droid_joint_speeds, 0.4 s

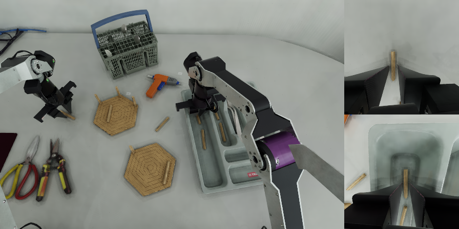R joints 21 141 115 -64 0 7, 440 -123 21, 0 0 -100, 26 -97 0, 17. L joints 9 135 104 -59 0 -54, 435 360 14, 0 0 -100, 90 -44 0, 17. Camera 104 -37 634, 48 1 -88, 2 -100 0

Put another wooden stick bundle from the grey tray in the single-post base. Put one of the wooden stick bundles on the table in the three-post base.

[0.00, 0.01, -0.01, 0.01, 0.00, 0.00, 1.00, 0.00, 0.01, 0.01, 0.01, 0.00, 0.01, 1.00]
